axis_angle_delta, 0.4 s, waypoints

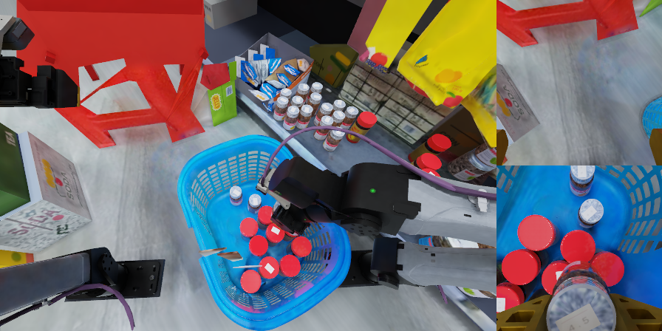R 129 -90 227, 26 27 -93, 79 -61 5, 34. L 277 351 435, 47 0 -88, -2 -100 -1, 93. Camera -13 8 694, 49 -4 -87, -4 -100 2

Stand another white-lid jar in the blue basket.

right position: -0.7 1.1 -3.4; rotation: 0.72 0.04 0.69 5.3; gripper: 0.0
left position: 0.0 0.0 0.0
